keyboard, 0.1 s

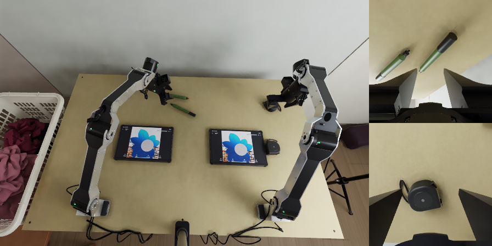R 451 716 444, -2 100 7, -100 -1 -7, 81. L -55 745 533, 57 79 24, -25 -11 96, 47. Camera 792, 1 90 44, 100 -2 0

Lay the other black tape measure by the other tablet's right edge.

R> d2 f1 w8 q3 z3 L> x1
